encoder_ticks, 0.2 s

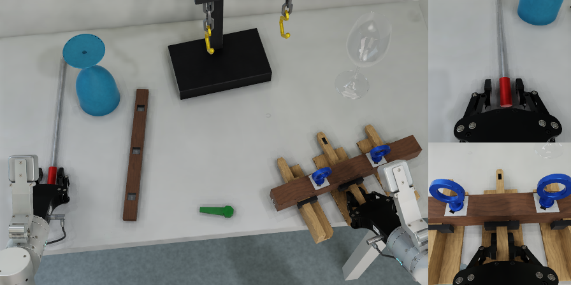R joints 59 71 -97 -112 80 2 -25, 480 -227 28, 78 27 -56, 33 -94 0, 14. L joints -57 66 94 -95 -86 -7 27, 556 335 16, 88 -3 -47, -4 -100 0, 33. Camera 93 53 1040, 45 -2 -89, -5 -100 0
2723,2854,944,777,2957,2075,1767,14,1395,2799,3118,963,1075,1970,2350,33

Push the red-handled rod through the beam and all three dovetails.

2723,2854,944,777,2957,2075,1767,0,1396,2792,3119,965,1074,1967,2358,0
